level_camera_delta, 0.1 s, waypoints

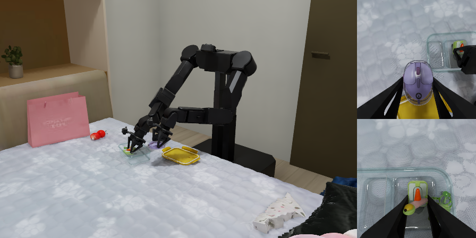R -267 792 1659, -48 84 -26, -48 0 88, 38. L -113 701 1549, -45 86 -23, -45 0 89, 58. Camera 818, 0 34 94, 100 0 0

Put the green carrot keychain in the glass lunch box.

R497493495499499500492 L500499500500499500492
